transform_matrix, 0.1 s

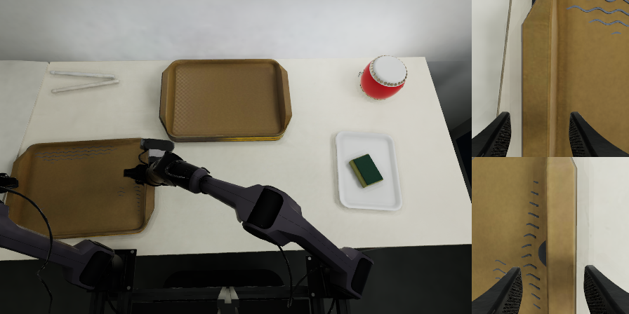R 255 228 69, 18 42 -89, 10 -91 -41, 46. L 215 646 67, 27 -8 -96, 11 -99 11, 46. Camera -12 -13 942, 36 -1 -93, 3 -100 2
right matrix: 0.977 0.105 0.183 0.255 0.018 -0.905 0.424 0.228 0.210 -0.411 -0.887 0.069; gripper: 0.046
left matrix: 0.956 0.110 0.271 0.215 0.137 -0.987 -0.081 0.646 0.259 0.114 -0.959 0.067; gripper: 0.046

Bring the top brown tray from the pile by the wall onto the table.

right matrix: 0.976 0.098 0.195 0.274 0.018 -0.927 0.375 0.195 0.217 -0.363 -0.906 0.084
left matrix: 0.957 0.102 0.270 0.233 0.122 -0.991 -0.059 0.618 0.262 0.089 -0.961 0.087
